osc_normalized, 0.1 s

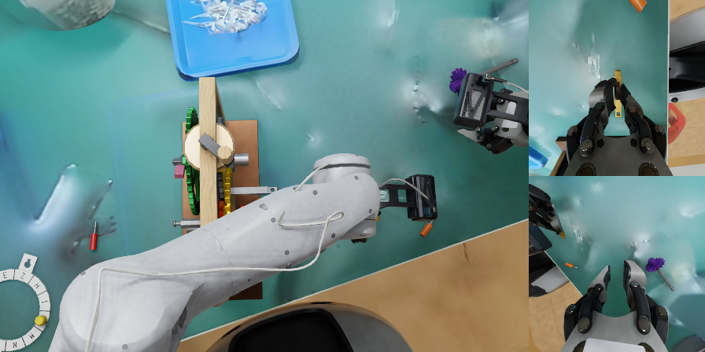R 362 -363 126, 30 45 -84, 84 -54 1, 22. L 275 -180 27, -8 -26 -96, -97 26 1, 6. Camera 233 5 946, 17 -5 -98, -30 -96 0

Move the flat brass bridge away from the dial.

[0.000, 0.000, 0.000, 0.000, 0.000, 0.000, 0.64, 0.001, -0.001, -0.007, 0.000, 0.000, 0.000, 1.00]
